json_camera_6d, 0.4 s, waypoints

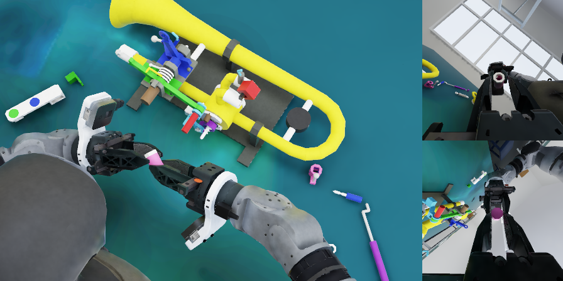R -70 38 773, -83 -35 43, -52 24 -82, 18. L -89 21 775, 85 7 -53, -53 25 -81, 27. Camera 949, 0 -36 -93
{"right": {"position": [-0.070, 0.038, 0.773], "rotation": [-0.180, 0.908, 0.379, -0.523, 0.238, -0.818], "gripper": 0.018}, "left": {"position": [-0.089, 0.021, 0.775], "rotation": [-0.076, -0.964, -0.253, -0.525, 0.254, -0.812], "gripper": 0.027}}

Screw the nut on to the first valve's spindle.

{"right": {"position": [-0.071, 0.038, 0.773], "rotation": [-0.178, 0.908, 0.378, -0.521, 0.240, -0.820], "gripper": 0.000}, "left": {"position": [-0.104, 0.018, 0.787], "rotation": [-0.072, -0.965, -0.254, -0.513, 0.254, -0.820], "gripper": 0.026}}
